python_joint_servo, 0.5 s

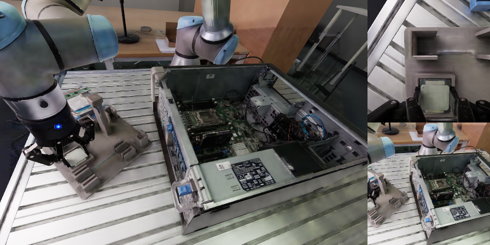R joints 30 -62 107 -136 -90 -93, 429 407 24, 0 0 -100, -83 -56 0, 44. Camera 267 688 414, -28 -64 -72, -95 29 12
arm.servo_j([0.530, -1.087, 1.870, -2.367, -1.571, -1.624])
arm.gripper.move(0.044)

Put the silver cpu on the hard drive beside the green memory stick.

arm.servo_j([0.471, -1.184, 1.848, -2.248, -1.572, -1.683])
arm.gripper.move(0.004)
